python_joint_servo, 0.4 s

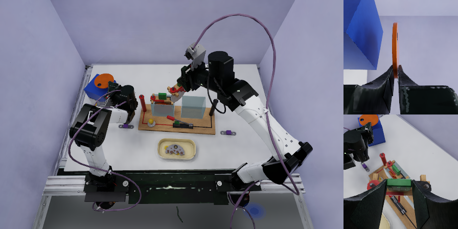R joints 35 81 91 -29 -9 -4, 331 -38 380, 67 67 -32, 71 -70 1, 40. L joints -17 107 48 51 -73 -97, 455 320 183, 56 83 -4, 3 3 100, 6. Camera -167 9 942, 50 -1 -86, 0 -100 0
right.servo_j([0.609, 1.410, 1.596, -0.514, -0.154, -0.065])
right.gripper.move(0.040)
left.servo_j([-0.303, 1.865, 0.832, 0.895, -1.280, -1.692])
left.gripper.move(0.006)

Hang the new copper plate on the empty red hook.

right.gripper.move(0.026)
left.servo_j([-0.319, 1.829, 0.818, 0.889, -1.234, -1.625])
left.gripper.move(0.000)
